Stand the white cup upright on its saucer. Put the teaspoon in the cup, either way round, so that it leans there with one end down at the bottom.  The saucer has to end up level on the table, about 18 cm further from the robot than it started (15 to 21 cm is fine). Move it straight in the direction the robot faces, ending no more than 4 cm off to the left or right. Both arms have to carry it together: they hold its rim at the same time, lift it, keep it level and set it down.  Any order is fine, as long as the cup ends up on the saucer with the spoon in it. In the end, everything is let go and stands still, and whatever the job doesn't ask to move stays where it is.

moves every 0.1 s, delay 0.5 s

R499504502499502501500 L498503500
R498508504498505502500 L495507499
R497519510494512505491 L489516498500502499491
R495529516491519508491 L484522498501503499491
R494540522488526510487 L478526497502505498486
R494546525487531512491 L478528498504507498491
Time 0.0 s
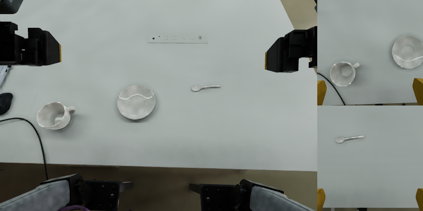C566 R569568301501591542600501494093 L433566306504587548600499495093

R494547526486535512487 L477529500505509498487
R494546527486537512491 L478530501506510498491
R492546527486537512487 L477529502507511498487
R491547525486537512491 L477530503506511498491
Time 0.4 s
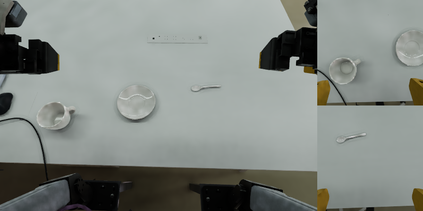C566 R568574304500593536599506485083 L429573305504590544600497497083

R490547524486537513488 L477531503506511499489
R488547524485537514492 L477535504505511498493
R485547525485537515488 L476538503504510498490
R483545526485536516492 L475537503504510497493
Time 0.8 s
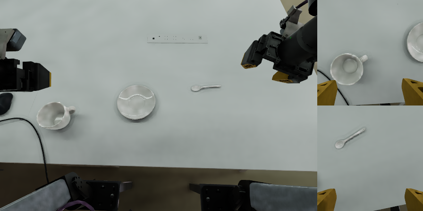C566 R565589312496598521588513455067 L420586302508590542600493495066

R483540529487536516489 L475537503504510498490
R482538530487536516492 L475537502504510497493
R483535527487534515490 L478534502504509498492
R484533524487532514494 L481531501504509497495
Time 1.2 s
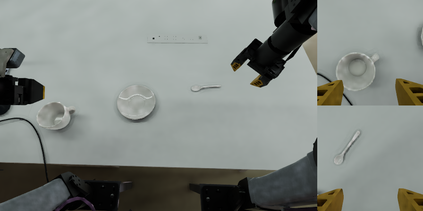C566 R564606320491599507566511426052 L411597301512590542599491490052

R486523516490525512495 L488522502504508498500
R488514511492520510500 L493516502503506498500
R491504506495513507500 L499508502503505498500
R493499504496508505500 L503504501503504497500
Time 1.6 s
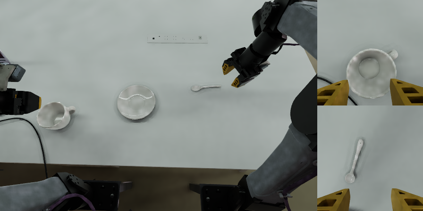C566 R561622328478598498537506407038 L401610300517590541598488486040

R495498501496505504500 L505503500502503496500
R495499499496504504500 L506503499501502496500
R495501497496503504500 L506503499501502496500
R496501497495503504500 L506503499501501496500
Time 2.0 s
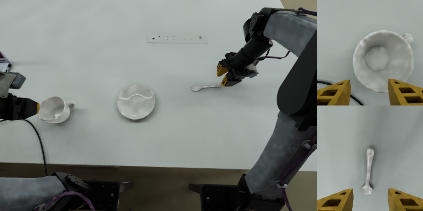C566 R558630333469595496515501401033 L395617301518589541598489481037

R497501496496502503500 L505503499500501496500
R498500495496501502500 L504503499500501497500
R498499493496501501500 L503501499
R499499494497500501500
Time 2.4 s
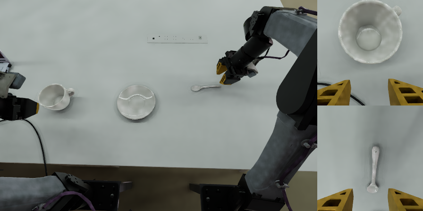C566 R558630335468595498511502401033 L395617301518589542597490479037

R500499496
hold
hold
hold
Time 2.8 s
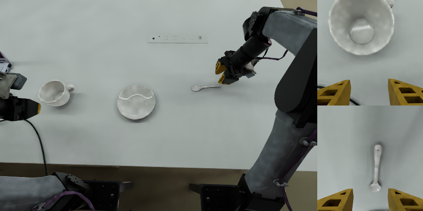C566 R557630335466594497510500400033 L396618301521588543597487478037

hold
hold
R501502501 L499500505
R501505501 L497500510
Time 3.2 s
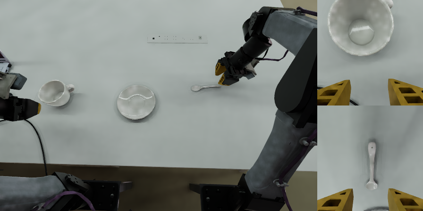C566 R556630334465594495509498400033 L396618301522588543597487478037

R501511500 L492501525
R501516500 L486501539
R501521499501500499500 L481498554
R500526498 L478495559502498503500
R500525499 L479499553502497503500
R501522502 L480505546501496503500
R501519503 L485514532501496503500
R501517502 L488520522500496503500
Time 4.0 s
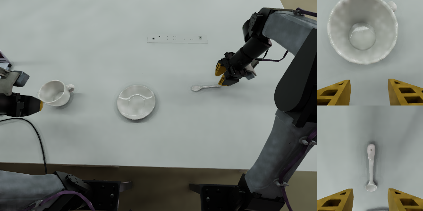C566 R557631334465593494509497400033 L395621306525588541596484477037

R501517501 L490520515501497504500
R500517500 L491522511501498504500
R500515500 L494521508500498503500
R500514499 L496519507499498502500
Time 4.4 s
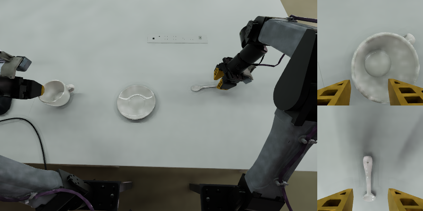C566 R557636333465593494509497400033 L391622320525587542596483476037

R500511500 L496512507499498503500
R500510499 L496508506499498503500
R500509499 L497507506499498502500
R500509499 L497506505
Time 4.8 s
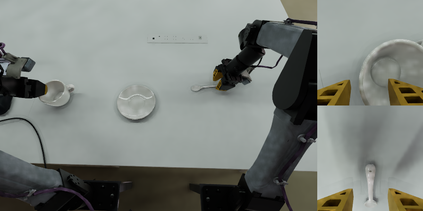C566 R557639333465593494509497400033 L390627323524587543596484477037

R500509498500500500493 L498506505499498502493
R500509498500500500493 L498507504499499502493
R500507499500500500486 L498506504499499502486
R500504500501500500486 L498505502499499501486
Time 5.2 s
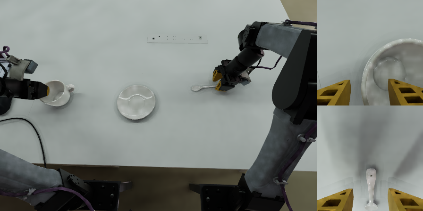C566 R557640334465594495509498400033 L389630324524587543596485477037

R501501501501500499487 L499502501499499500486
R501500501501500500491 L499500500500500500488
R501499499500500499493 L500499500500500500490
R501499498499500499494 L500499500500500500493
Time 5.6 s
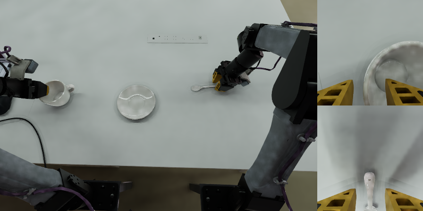C566 R557642333465593494509497400024 L389631325523587543596486478028

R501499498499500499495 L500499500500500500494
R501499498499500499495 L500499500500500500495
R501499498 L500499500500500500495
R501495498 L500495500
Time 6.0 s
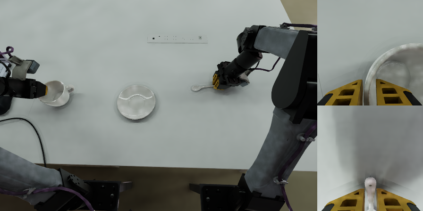C566 R557643334465593496509499400008 L389632325522588543597486479009

R501490498 L500490500
R501479498 L500479500
R501468498 L499468501
R501464500 L499464502
R501462504 L499461504503500501492
R501468505504500499493 L500467503503501501492
R501472504504500499493 L501471502504501501492
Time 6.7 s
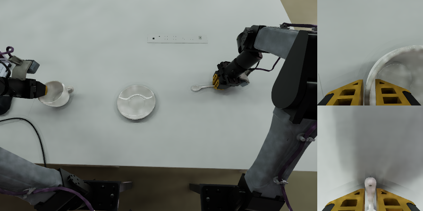C566 R557642333465593495509498400008 L389632325522588542597486479008

R502474505504500499493 L501472503504501501492
R502475506504500499493 L500472505505501502492
R502475507505500499493 L499472505505501502492
R502476507505500499493 L498472506506501502492
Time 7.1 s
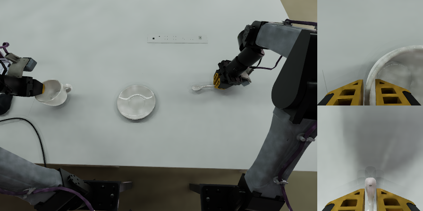C566 R556639332464593492509495401008 L388629324522589540597485480008

R502479506505500499493 L499475506506501502492
R501486504503500499493 L500481504505501501492
R501495501 L502490502
L502499501
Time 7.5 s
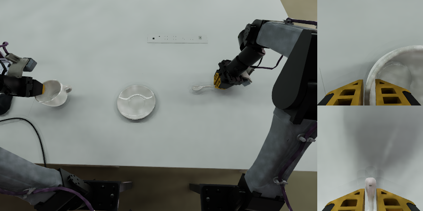C566 R556638332464593491509494401008 L389628324523589539597484480008

R500504499 L502502500
R500503500 L501502501
R500503500 L500503501
R500503500 L500503500
